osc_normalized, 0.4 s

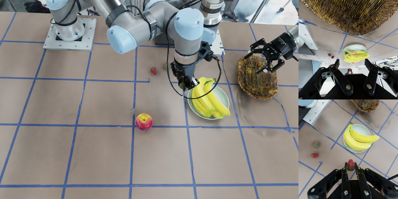R 442 194 168, -1 17 -99, 82 57 9, 28. L 323 508 161, 25 -66 -71, 94 35 0, 87. Camera 869 13 802, -49 6 -87, 1 100 6

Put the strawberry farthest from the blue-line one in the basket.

[-0.165, 0.639, -0.011, 0.357, -0.127, 0.556, 1.00, 0.000, 0.000, 0.000, 0.000, 0.000, 0.000, -0.99]
